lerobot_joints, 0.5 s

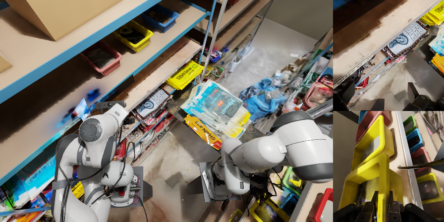R joints -95 4 6 -172 -82 123 -123, -178 -511 91, -83 7 -55, 53 41 -74, 19. L joints -9 -90 -10 -166 -5 105 -13, 240 233 437, 49 -2 -87, 0 -100 3, 88. Camera -118 21 1198, 46 -2 -89, -6 -100 -1
{"right_j1.pos": -95.0, "right_j2.pos": 4.0, "right_j3.pos": 5.9, "right_j4.pos": -172.0, "right_j5.pos": -82.1, "right_j6.pos": 122.9, "right_j7.pos": -122.6, "right_grip.pos": 22, "left_j1.pos": -9.1, "left_j2.pos": -89.7, "left_j3.pos": -10.0, "left_j4.pos": -165.9, "left_j5.pos": -5.5, "left_j6.pos": 105.1, "left_j7.pos": -13.1, "left_grip.pos": 100}

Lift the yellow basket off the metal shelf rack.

{"right_j1.pos": -95.0, "right_j2.pos": 3.5, "right_j3.pos": 6.5, "right_j4.pos": -172.2, "right_j5.pos": -81.9, "right_j6.pos": 122.0, "right_j7.pos": -122.8, "right_grip.pos": 0, "left_j1.pos": -9.1, "left_j2.pos": -89.7, "left_j3.pos": -10.0, "left_j4.pos": -165.9, "left_j5.pos": -5.5, "left_j6.pos": 105.1, "left_j7.pos": -13.1, "left_grip.pos": 100}
